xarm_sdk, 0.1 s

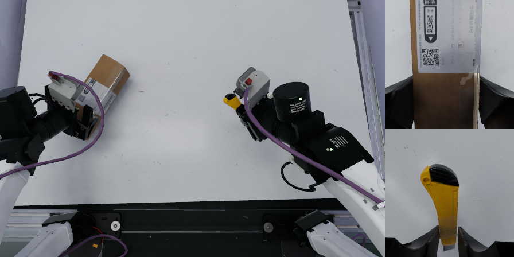R 288 -134 150, 49 47 -74, 71 -70 3, 22. L 317 298 89, 66 -34 -67, -49 -87 -4, 71. Camera 144 0 749, 19 0 -98, 0 -100 0
right.set_servo_cartesian([288.1, -133.6, 149.9, 177.8, -42.5, 46.7])
right.set_gripper_position(200)
left.set_servo_cartesian([316.7, 298.0, 89.4, -176.5, -47.5, -32.2])
left.set_gripper_position(634)

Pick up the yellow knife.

right.set_servo_cartesian([304.2, -87.4, 178.3, 170.9, -54.5, 57.3])
right.set_gripper_position(152)
left.set_servo_cartesian([305.4, 322.1, 87.9, -175.1, -49.3, -27.2])
left.set_gripper_position(535)
